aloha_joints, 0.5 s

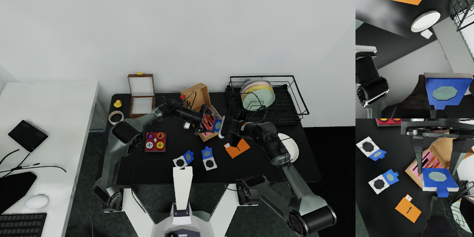R joints 17 50 -48 6 56 -61, 219 -212 336, 52 25 -82, 84 -33 43, 29. L joints -40 122 -88 -81 56 -44, 275 -168 267, -20 -90 -38, 83 -36 41, 61. Camera -167 10 1078, 51 -2 -86, -5 -100 -1
[-0.693, 2.133, -1.530, -1.416, 0.969, -0.772, 0.62, 0.295, 0.879, -0.835, 0.113, 0.973, -1.056, 0.29]

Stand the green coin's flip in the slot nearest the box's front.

[-0.693, 2.133, -1.530, -1.416, 0.969, -0.772, 0.51, 0.266, 0.932, -0.810, 0.143, 0.920, -1.111, 0.30]
